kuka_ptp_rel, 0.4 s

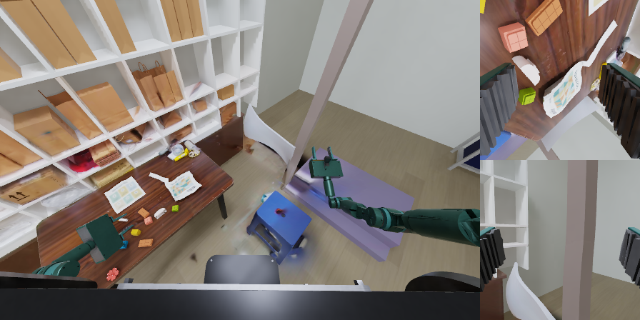R joints -71 75 113 -12 -9 -76 12, 677 -452 244, 94 0 33, 0 -100 1, 80. L joints 119 97 -109 -110 -16 35 -101, 300 540 154, 73 -5 -68, 64 41 65, 53. Torso joints 11. Base. Camera 61 1 891, 64 1 -77, 1 -100 -1

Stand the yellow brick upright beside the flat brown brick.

L: PTP_REL {A1 0.59, A2 -1.61, A3 2.17, A4 3.46, A5 2.68, A6 -2.73, A7 19.47}
L: GRIP(51.5)
